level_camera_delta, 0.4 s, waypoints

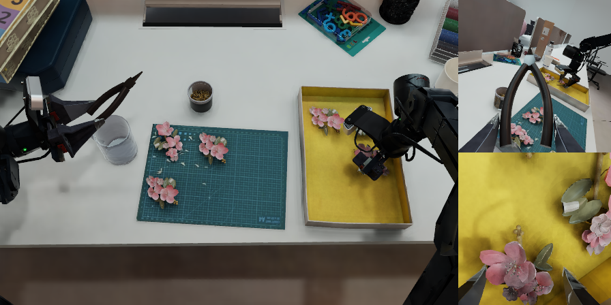R 323 828 381, -8 99 7, 73 1 69, 69. L -230 661 391, 91 0 42, 40 -30 -87, 49. Camera 851, 1 90 43, 100 -2 0

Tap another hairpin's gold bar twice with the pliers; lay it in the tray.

R498487500500500501499 L500500500500500500481
